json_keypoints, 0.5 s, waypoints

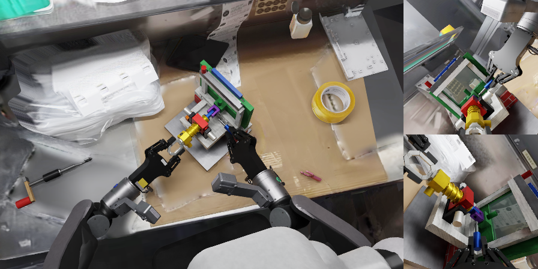R 382 -116 118, 96 15 -23, 28 -60 75, 11. L 396 30 112, 41 -91 2, -65 -31 -70, 32. Camera 108 61 1099, 29 -10 -95, -34 -94 0
{"right": {"points": [267.1, -134.1, 145.5, 378.1, -106.7, 105.9, 386.7, -125.2, 129.4]}, "left": {"points": [346.8, 138.9, 110.4, 379.8, 21.7, 94.5, 413.2, 37.6, 130.5]}}

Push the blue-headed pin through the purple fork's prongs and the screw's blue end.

{"right": {"points": [273.8, -127.3, 141.5, 387.5, -107.2, 107.5, 392.5, -118.3, 123.4]}, "left": {"points": [346.8, 138.9, 108.7, 390.2, 26.6, 105.6, 403.0, 33.0, 119.6]}}
